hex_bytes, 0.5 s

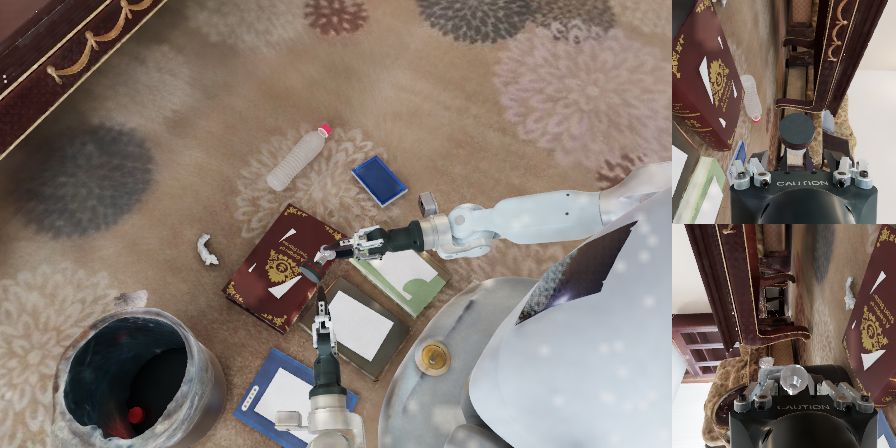R -13 897 384, -99 6 -16, 6 100 -4, 33. L -25 896 287, -6 5 100, -7 -100 5, 70. Camera 1100, 0 90 45, 100 0 0

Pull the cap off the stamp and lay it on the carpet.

7FF805801800800800CE78CC8148F97FE7E98014F3
